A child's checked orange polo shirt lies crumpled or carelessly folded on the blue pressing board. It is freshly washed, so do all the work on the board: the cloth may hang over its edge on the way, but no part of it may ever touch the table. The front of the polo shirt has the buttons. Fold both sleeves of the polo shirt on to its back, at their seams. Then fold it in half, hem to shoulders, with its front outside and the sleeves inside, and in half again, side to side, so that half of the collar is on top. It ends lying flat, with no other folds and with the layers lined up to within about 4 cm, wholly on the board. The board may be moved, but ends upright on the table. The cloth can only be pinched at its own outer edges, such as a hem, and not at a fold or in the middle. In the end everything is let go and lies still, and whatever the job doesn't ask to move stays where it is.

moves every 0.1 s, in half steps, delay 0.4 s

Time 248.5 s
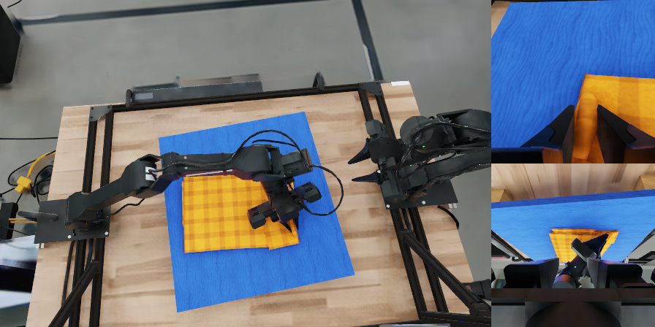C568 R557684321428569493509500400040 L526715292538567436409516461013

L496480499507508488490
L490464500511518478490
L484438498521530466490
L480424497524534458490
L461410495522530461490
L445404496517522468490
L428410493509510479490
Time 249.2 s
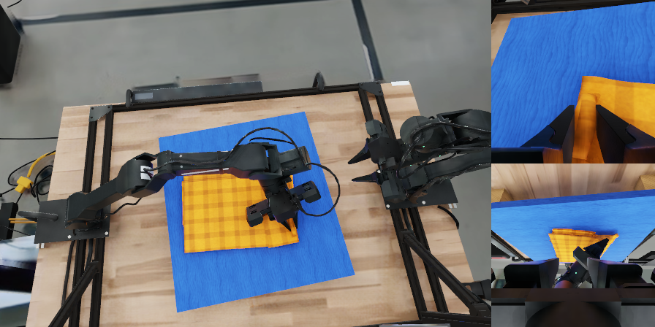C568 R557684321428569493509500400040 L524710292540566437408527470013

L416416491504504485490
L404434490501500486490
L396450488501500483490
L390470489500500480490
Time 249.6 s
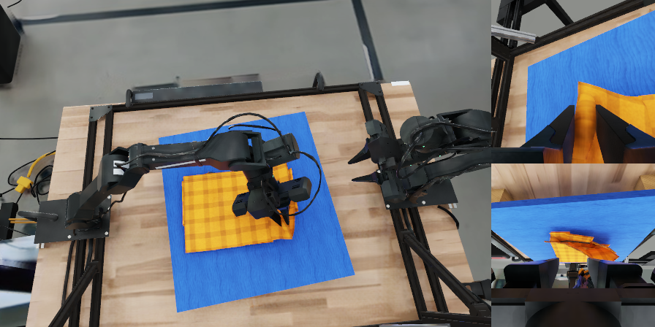C568 R557684321428569493509500400040 L516692291544564437414551493013

L387480490503500477490
L386502488502500471490
L387522490503500467490
L396546488501502468490
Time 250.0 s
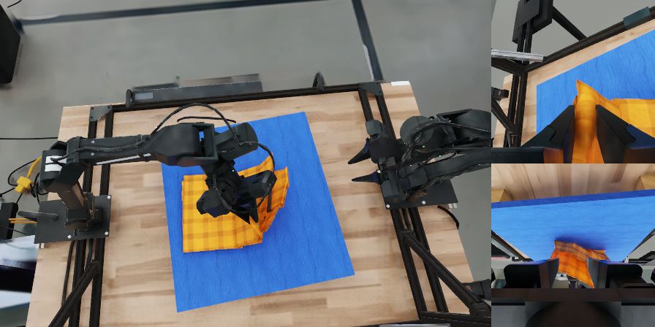C568 R557684321428569493509500400040 L497678289551560438421561493013

L402558490503502470490
L416570491503500477490
L429578494503498482490
L451572495503496487490
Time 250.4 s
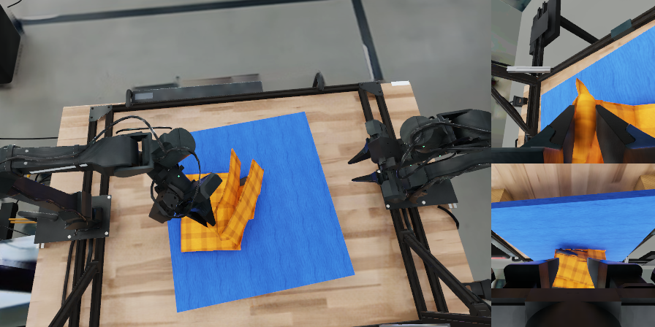C568 R557684321428569493509500400040 L474680287562549438435576494013

L467566497503496490490
L477552497503496492490
L481548498504496495490
L487532497502496497490
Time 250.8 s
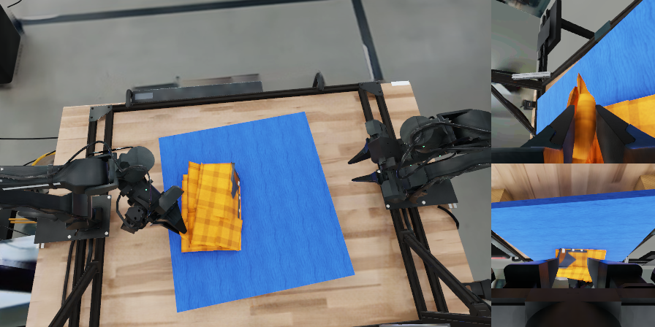C568 R557684321428569493509500400040 L458693286569540439447585496013

L491524498
L496510499
hold
hold
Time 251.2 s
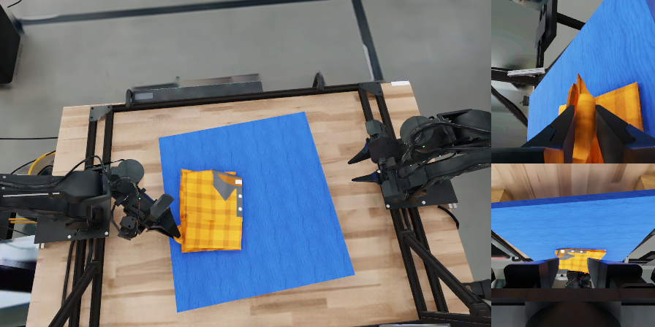C568 R557684321428569493509500400040 L453704285572538442451587496013

hold
hold
hold
hold
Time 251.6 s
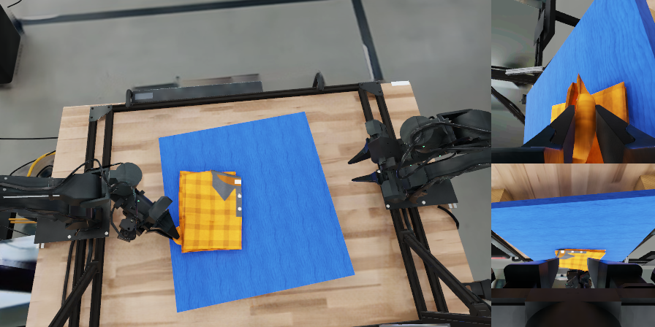C568 R557684321428569493509500400040 L452706285573538443452588496013

hold
hold
L502500501501500498516
L500502500501500498516
L500502500500500500513
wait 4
L486488512
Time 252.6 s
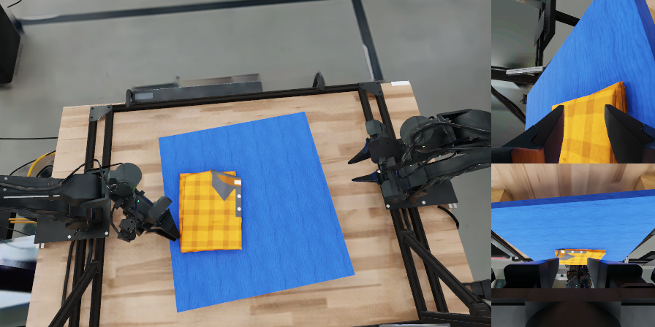C568 R557684321428569493509500400040 L452706285573537443452588497027

L471480521
L464460528500500500508
L460442530501500498508
L466440525500500500505
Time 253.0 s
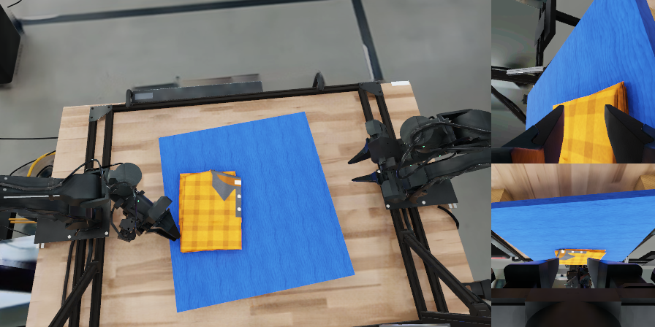C568 R557684321428569493509500400040 L452705286573537443452588496027

L474446518
L484460511
L490470507
L495484504
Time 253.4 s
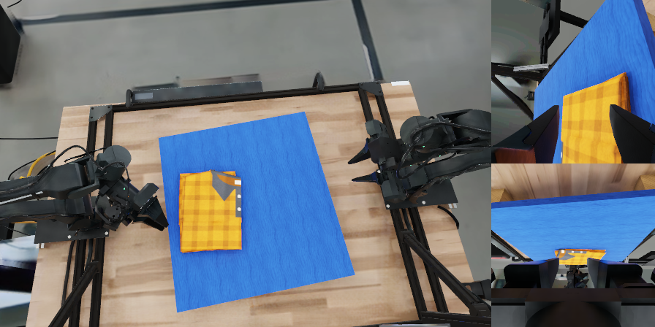C568 R557684321428569493509500400040 L445697291573537443452588496034

L497494500
hold
hold
hold
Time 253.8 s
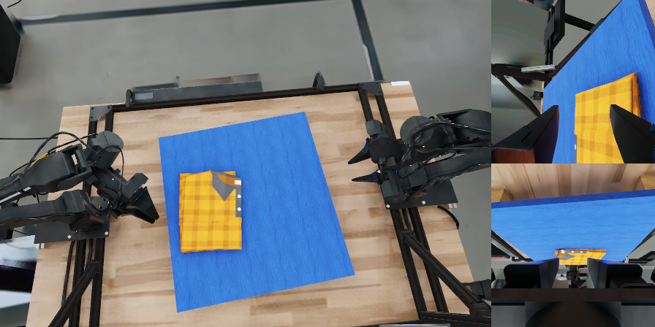C568 R557684321428569493509500400040 L442689293573537443452588496034

hold
hold
hold
hold
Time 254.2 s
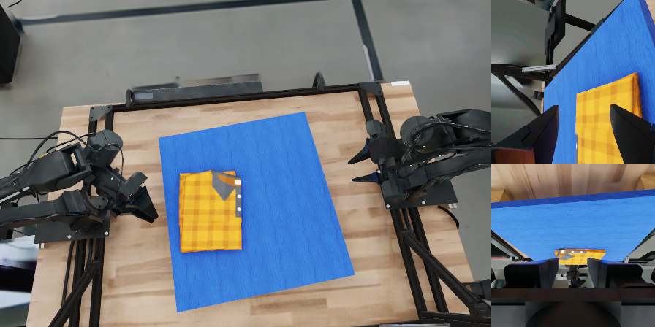C568 R557684321428569493509500400040 L442689294573537443452588496034

hold
hold
hold
hold
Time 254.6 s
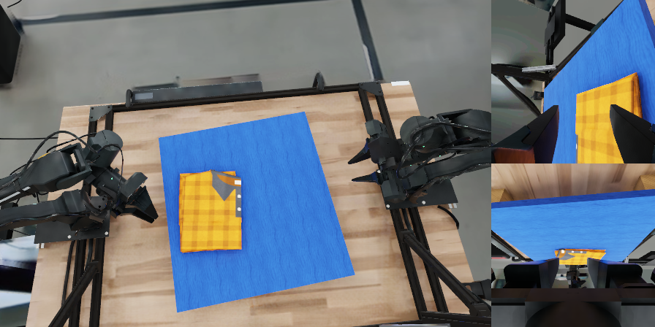C568 R557684321428569493509500400040 L442689293573537443452588496034

hold
hold
hold
hold
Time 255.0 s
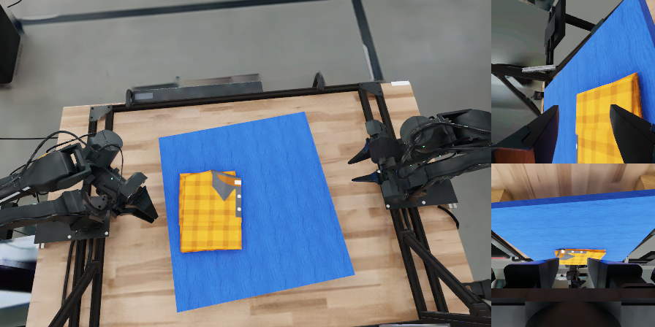C568 R557684321428569493509500400040 L442689293573537443452588496034

done
